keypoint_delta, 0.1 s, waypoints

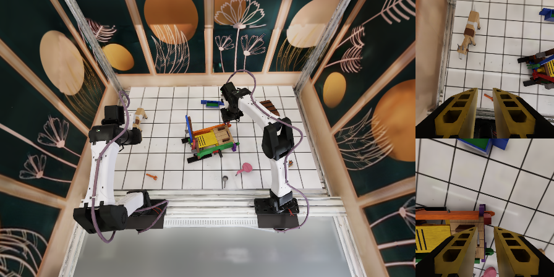R 101 831 608, -9 96 25, 95 1 30, 24. L -328 714 427, -4 88 48, 100 0 9, 21. Camera 951, -1 86 51, 100 1 0

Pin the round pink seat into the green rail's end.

R507486484502506476504502496 L502501499492500500501499501
